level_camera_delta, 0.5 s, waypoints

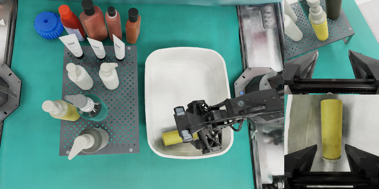R 189 635 -6, -24 94 -25, -20 21 96, 54. L -271 414 47, 69 68 -26, -34 -1 -94, 57. Camera 691, 5 98 18, 100 -5 0

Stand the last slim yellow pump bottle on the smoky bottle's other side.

R495529493501500499501 L500500500500500500501
